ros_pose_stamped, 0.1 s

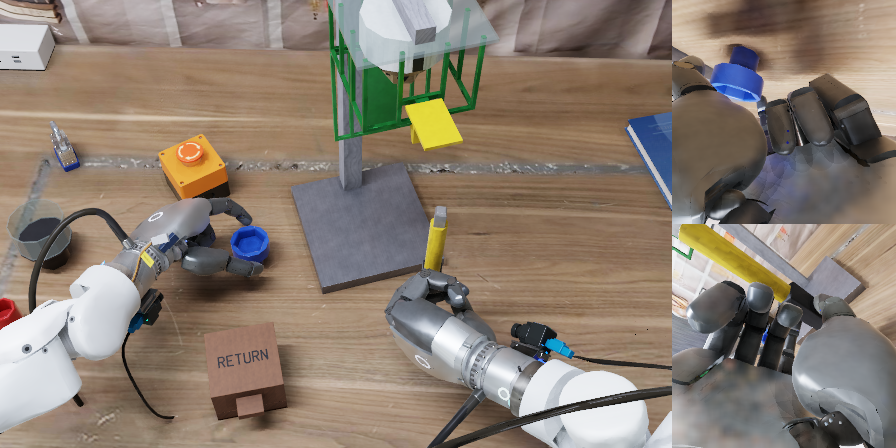R 503 -68 115, 98 -2 -20, -3 -100 -4, 19, tips -45 -145 237, -46 -176 237, -11 -127 172, 11 -127 167, 23 -134 139. L 597 172 34, 16 -48 -86, 95 32 0, 67, tips -81 127 220, -82 209 221, -32 148 128, -13 150 125, 2 166 111. Camera -5 -6 892, 60 6 -80, 7 -100 -2
right_pose: {position: {x: 0.5026, y: -0.0680, z: 0.1153}, orientation: {x: -0.774, y: 0.027, z: -0.632, w: 0.006}}
right_gripper: {position: 0.0191}
right_thumb: {thumb_x: -0.0449, thumb_y: -0.1453, thumb_z: 0.2368}
right_index: {index_x: -0.0455, index_y: -0.1757, index_z: 0.2373}
right_middle: {middle_x: -0.0108, middle_y: -0.1274, middle_z: 0.1725}
right_ring: {ring_x: 0.0107, ring_y: -0.1266, ring_z: 0.1667}
right_little: {little_x: 0.0228, little_y: -0.1341, little_z: 0.1395}
left_pose: {position: {x: 0.5965, y: 0.1722, z: 0.0340}, orientation: {x: 0.561, y: 0.784, z: -0.155, w: 0.215}}
left_gripper: {position: 0.0674}
left_thumb: {thumb_x: -0.0812, thumb_y: 0.1270, thumb_z: 0.2203}
left_index: {index_x: -0.0819, index_y: 0.2088, index_z: 0.2206}
left_middle: {middle_x: -0.0322, middle_y: 0.1484, middle_z: 0.1275}
left_ring: {ring_x: -0.0128, ring_y: 0.1504, ring_z: 0.1251}
left_little: {little_x: 0.0019, little_y: 0.1659, little_z: 0.1114}

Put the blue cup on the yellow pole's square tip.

right_pose: {position: {x: 0.5027, y: -0.0680, z: 0.1154}, orientation: {x: -0.774, y: 0.027, z: -0.632, w: 0.006}}
right_gripper: {position: 0.0000}
right_thumb: {thumb_x: -0.0452, thumb_y: -0.1447, thumb_z: 0.2370}
right_index: {index_x: -0.0455, index_y: -0.1755, index_z: 0.2373}
left_pose: {position: {x: 0.6001, y: 0.1739, z: 0.0359}, orientation: {x: 0.560, y: 0.786, z: -0.149, w: 0.214}}
left_gripper: {position: 0.0666}
left_thumb: {thumb_x: -0.0811, thumb_y: 0.1272, thumb_z: 0.2203}
left_index: {index_x: -0.0818, index_y: 0.2084, index_z: 0.2206}
